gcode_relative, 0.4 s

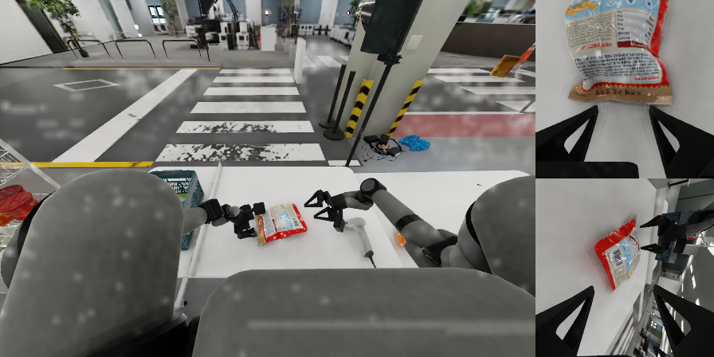R 459 -123 96, 5 82 -56, 5 56 83, 89. L 430 118 27, 10 -49 -87, -98 -18 -1, 79. Base. Camera 65 60 674, 71 -1 -71, -1 -100 0

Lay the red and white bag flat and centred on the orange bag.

T1 G91 G1 X4.5 Y-2.6 Z-7.9 A-0.1 B-0.6 C-0.3 S89.9
T2 G91 G1 X1.3 Y-4.1 Z-5.5 A-0.3 B-0.4 C-0.4 S80.0
